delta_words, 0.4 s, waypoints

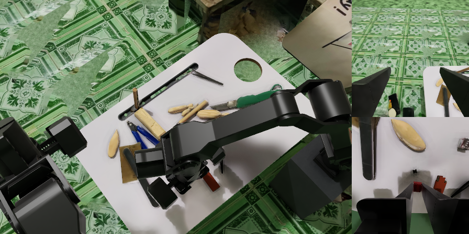R 28 879 248, 3 100 1, 75 -3 66, 12. L -270 636 236, -46 68 57, 78 0 62, 86. Camera 911, 0 90 43, 100 0 0

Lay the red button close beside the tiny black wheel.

R down 14 tipnear 1 close 7 L up 1 tipaway 0
